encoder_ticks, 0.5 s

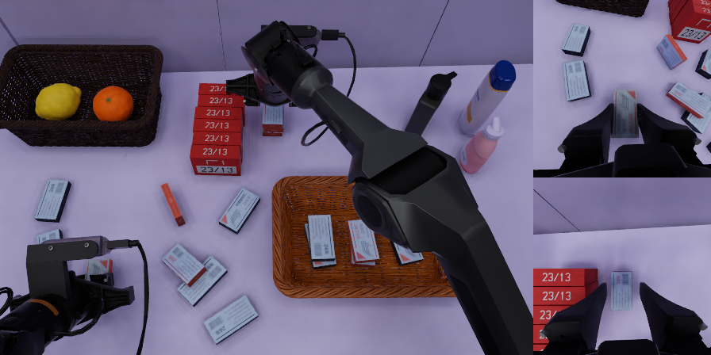R joints 32 152 -140 -17 64 36, 528 -40 63, 39 -1 -92, -3 -100 0, 53. L joints -33 95 -1 -27 -36 -11, 201 241 38, 55 -3 -83, 5 -100 7, 35. Camera 32 -19 685, 47 -1 -88, -1 -100 0
2409,3777,450,1859,2781,2461,53,1671,3127,2036,1739,1642,1923,35

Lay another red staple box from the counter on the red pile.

2326,3490,892,2115,2584,2228,54,1761,3095,1731,1970,2032,1751,32
